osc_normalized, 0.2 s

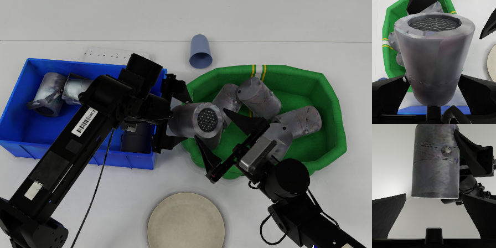R 319 -52 248, 67 71 20, -73 69 0, 87. L 365 3 193, 20 -63 -75, -90 18 -39, 76. Camera -33 -5 862, 50 1 -86, 1 -100 -1

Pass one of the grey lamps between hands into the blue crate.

[-0.119, -0.130, -0.028, -0.012, 0.007, 0.000, -1.00, 0.072, 0.160, -0.001, 0.068, -0.087, -0.082, 0.20]
